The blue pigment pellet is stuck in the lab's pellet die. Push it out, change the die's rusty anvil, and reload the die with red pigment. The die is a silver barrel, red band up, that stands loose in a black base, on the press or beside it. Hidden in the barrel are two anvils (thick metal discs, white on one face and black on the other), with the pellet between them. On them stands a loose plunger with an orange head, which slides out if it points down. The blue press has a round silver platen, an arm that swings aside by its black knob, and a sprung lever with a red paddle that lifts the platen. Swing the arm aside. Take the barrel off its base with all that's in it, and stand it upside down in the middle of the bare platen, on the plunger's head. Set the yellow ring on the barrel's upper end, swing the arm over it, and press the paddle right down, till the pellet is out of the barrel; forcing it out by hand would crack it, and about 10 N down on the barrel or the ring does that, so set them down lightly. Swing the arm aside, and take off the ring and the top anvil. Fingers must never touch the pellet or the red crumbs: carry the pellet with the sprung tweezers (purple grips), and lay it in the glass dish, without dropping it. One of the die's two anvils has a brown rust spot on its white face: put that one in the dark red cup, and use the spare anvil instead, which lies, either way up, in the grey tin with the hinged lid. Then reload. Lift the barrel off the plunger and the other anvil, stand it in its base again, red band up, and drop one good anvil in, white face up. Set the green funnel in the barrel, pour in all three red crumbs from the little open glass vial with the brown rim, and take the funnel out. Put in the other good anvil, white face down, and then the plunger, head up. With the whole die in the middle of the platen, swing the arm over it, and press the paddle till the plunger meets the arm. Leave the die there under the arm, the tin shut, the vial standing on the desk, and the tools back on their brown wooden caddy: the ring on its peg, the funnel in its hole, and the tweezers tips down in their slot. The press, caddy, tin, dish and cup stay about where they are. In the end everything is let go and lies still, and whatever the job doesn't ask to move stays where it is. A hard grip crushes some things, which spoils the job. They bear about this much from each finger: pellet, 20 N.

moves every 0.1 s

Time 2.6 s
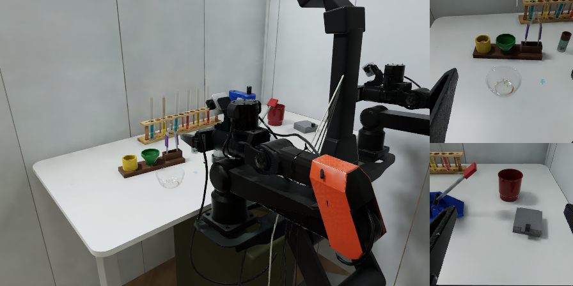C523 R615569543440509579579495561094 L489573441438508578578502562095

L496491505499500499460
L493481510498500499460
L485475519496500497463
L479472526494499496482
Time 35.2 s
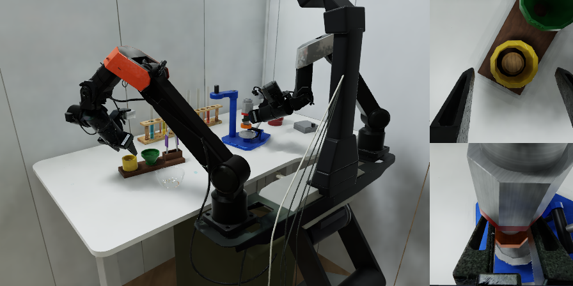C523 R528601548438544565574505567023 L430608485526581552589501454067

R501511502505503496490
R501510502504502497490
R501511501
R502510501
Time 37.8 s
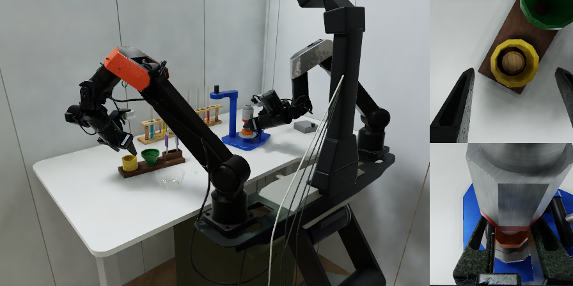C523 R529607548442542569576500564023 L430608484526582552589501455067

R501502500
hold
hold
L502505502
L504510503500501499500
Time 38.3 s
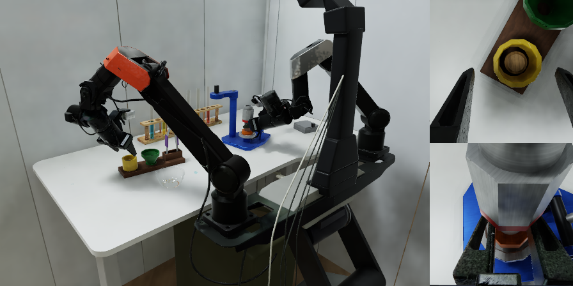C523 R530607548442542569576500565023 L429609485525582552589501455067

L505514504
L505515503
L505513504
L505509503
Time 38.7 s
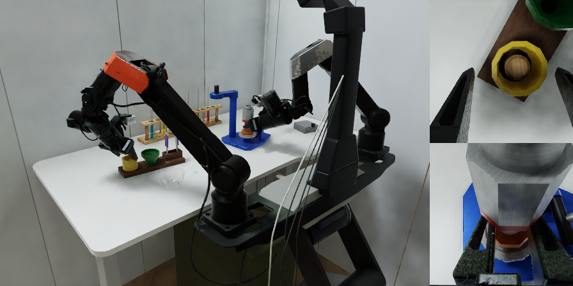C523 R530607548442542569576500565023 L430613486526582552589501455067

L504508502
L504508502
L504509502
L504507502
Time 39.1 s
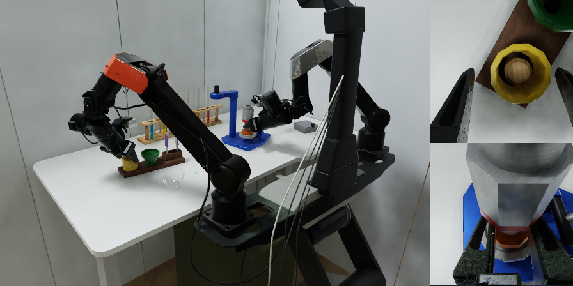C523 R530607548442542569576500565023 L430616486526582552589501455067

L504506502
L503505502
L503504502
L503502501
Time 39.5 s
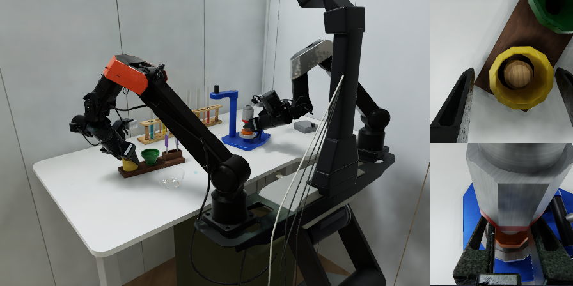C523 R530607548442542569576500565023 L430617486526582552589501455067

L503501501499500500466
L503501501499500500466
L503501501500500500480
L502501500500500500489
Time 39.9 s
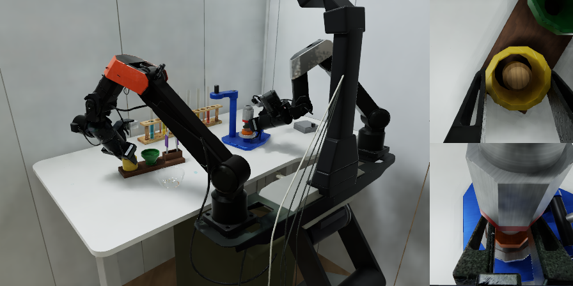C523 R530607548442542569576500565023 L431617487526582551589500455046

L501500500500500500489
L501500500500500500489
hold
hold
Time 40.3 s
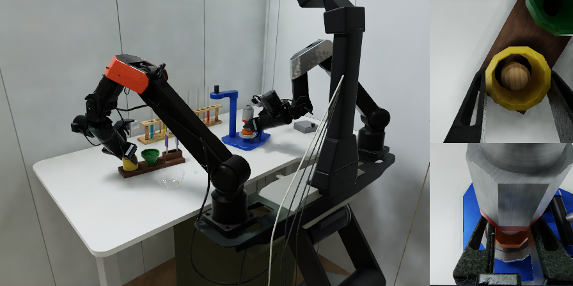C523 R530607548442542569576500565023 L431617487526582551589500455046

hold
hold
R500500500501500500527 L499494501
R500500500501500500527 L499488501501500501490
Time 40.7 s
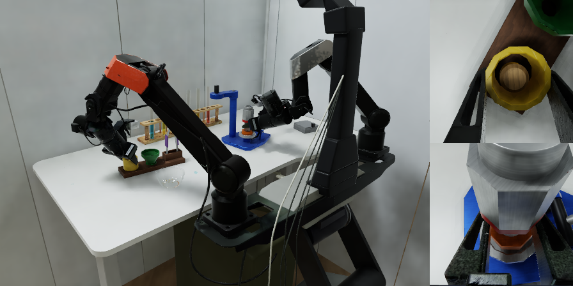C523 R529606548441541569576500565038 L431617486526582551589500455046

R500501500500501500518 L498482500
L496477499
R505498493 L497474501
R509494487 L499473503500500501490
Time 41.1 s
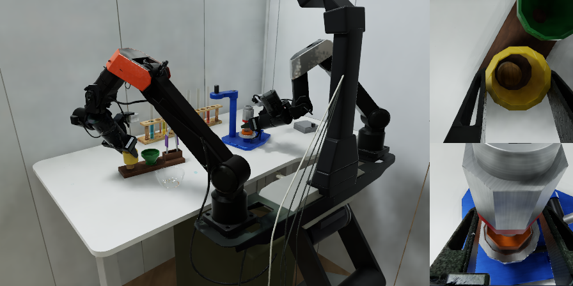C523 R530606548442541571577500563048 L432610486527582551589499455046

R513490481499498499500 L505468507
R517485480499498498500 L510464510500498502490
R513488486 L509472510
R511489494497497498460 L513472511500500502490
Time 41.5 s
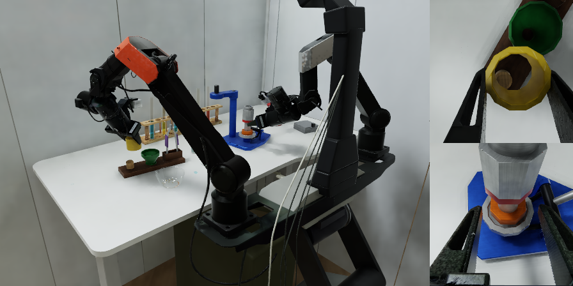C523 R535602542442544568576498565042 L435600489525583551590499457046

R515490500495496495460 L519471512
R518486503495497495465 L522470515499499501490
R515484510495497495484 L524469517
R514486516494495494500 L526470518501499502490
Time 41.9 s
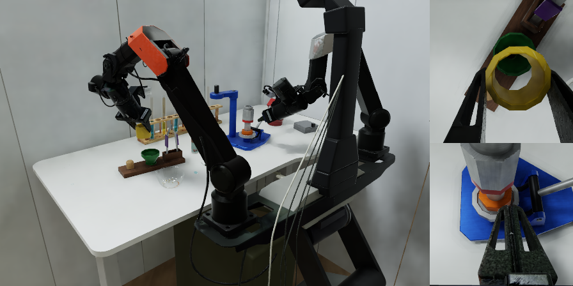C523 R541599543442554561571497571000 L443591495524584549592496460046

R514485520494496494500 L527472519
R512485523494497494500 L528474519501500502490
R509485525494496494500 L529477520500499502490
R509484527494497495500 L530479521
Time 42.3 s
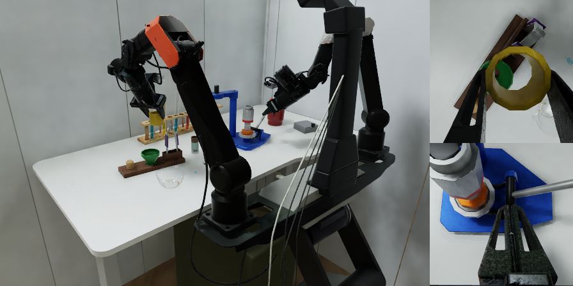C523 R546595551444566551564496576000 L454583502522584549593496464046

R508484528495497495500 L532481521501500502490
R507485528495497495500 L532484521
R507486528495498495500 L533484521501500502490
R507487528495498495500 L534486521
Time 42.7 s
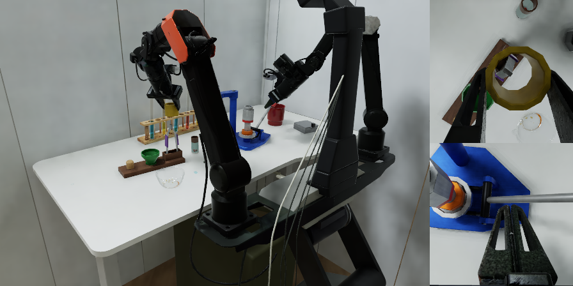C523 R549592559448574543560496580000 L464579508520585549594497467046

R507487527495497496500 L535488521502500501490
R508488527495497496500 L535490521
R507489524495499496500 L535491521501500501490
R506491520496499497500 L535492522501499501490
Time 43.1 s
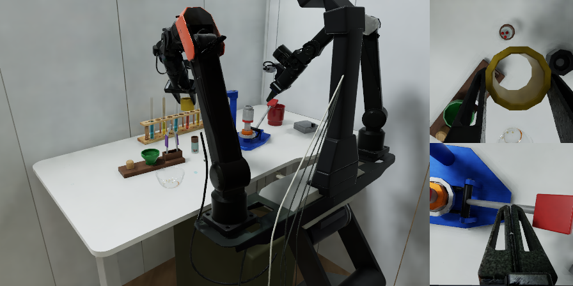C523 R552587569451580534555499584000 L478576517518585549595496471046

R505493516497498498500 L535493523
R504497510 L535493523502501501490
R501499505 L535494523502500501490
L536496522502499501490
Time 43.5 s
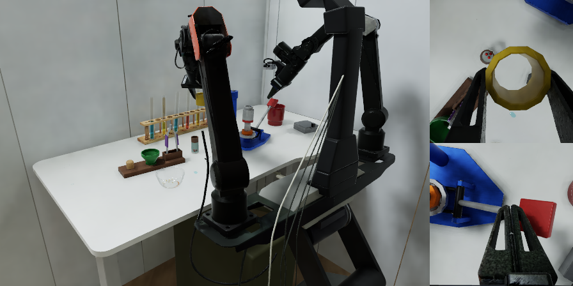C523 R554586573452582532554499584000 L490574525516585551596498474046

L523497515
L523498514
L526497517501499500490
L534498521501499500490
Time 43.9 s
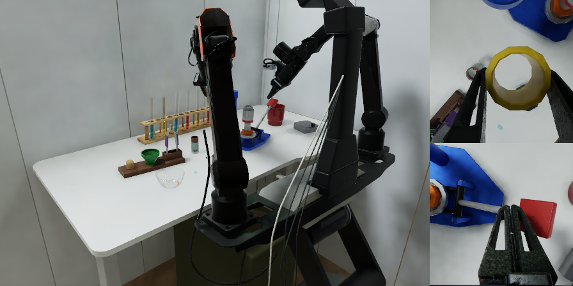C523 R554586573452582532554500584000 L499573531514584552597498476046

L525499514
L525501513501500501490
L527502516
L535501519501499500490
